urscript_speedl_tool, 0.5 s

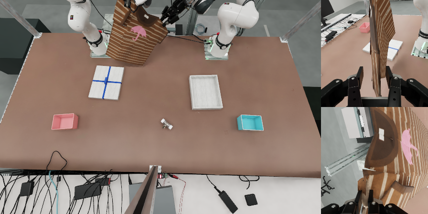R -157 472 721, -25 77 58, -22 54 -81, 14. L 11 664 784, -75 45 -49, -47 16 87, 45. Camera 1034, 0 95 31, 100 0 0

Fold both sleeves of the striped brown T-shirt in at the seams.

speedl(in_tool([0.000, 0.000, 0.000, 0.00, 0.00, 0.00]), a=5) # right
rq_move(254) # right
speedl(in_tool([-0.009, -0.001, 0.010, -0.01, 0.00, -0.01]), a=5) # left
rq_move(241) # left
